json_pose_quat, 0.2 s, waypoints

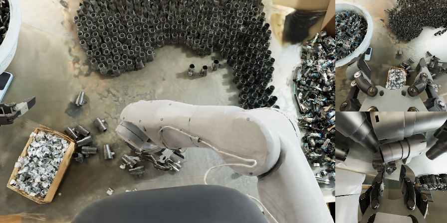R 315 -35 21, -25 -33 -91, 79 -62 0, 40. L 460 351 282, 80 -21 -57, -25 -97 1, 121. Camera 181 -8 935, 31 -2 -95, -6 -100 0
{"right": {"position": [0.315, -0.035, 0.021], "rotation": [0.094, 0.879, 0.428, -0.189], "gripper": 0.040}, "left": {"position": [0.460, 0.351, 0.282], "rotation": [0.061, 0.878, -0.108, 0.462], "gripper": 0.121}}

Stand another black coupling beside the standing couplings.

{"right": {"position": [0.315, -0.035, 0.016], "rotation": [0.094, 0.878, 0.430, -0.188], "gripper": 0.035}}
